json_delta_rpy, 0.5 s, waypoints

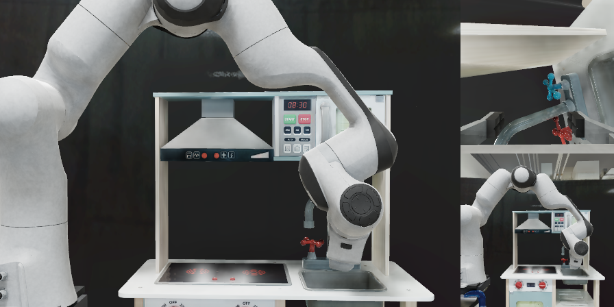R 576 245 106, 6 96 -26, -19 -25 -95, 78. Camera 389 -884 282, -5 100 -2, 100 5 0

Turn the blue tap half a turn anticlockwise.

{"arm": {"position": {"x": 9.6, "y": 33.4, "z": -3.2}, "rotation": {"roll": 0.4, "pitch": -1.4, "yaw": -0.4}}}
